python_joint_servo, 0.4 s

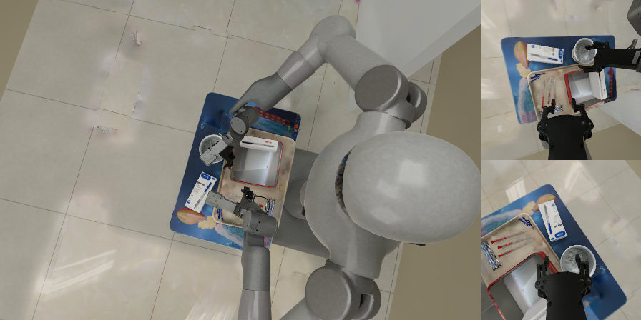R joints 38 40 -81 -89 43 32 6, 377 -41 114, 25 47 -84, 89 -46 1, 69. L joints -41 49 91 -126 -114 7 65, 254 80 194, 27 -22 -94, -5 -98 21, 43. Camera 265 95 1348, 3 -12 -99, -96 -27 1
right.servo_j([0.660, 0.697, -1.408, -1.561, 0.757, 0.567, 0.111])
right.gripper.move(0.069)
left.servo_j([-0.719, 0.858, 1.582, -2.203, -1.985, 0.121, 1.128])
left.gripper.move(0.043)

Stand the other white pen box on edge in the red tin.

right.servo_j([0.760, 0.503, -1.481, -1.320, 0.643, 0.520, 0.303])
right.gripper.move(0.070)
left.servo_j([-0.742, 1.048, 1.585, -2.273, -1.924, 0.176, 1.017])
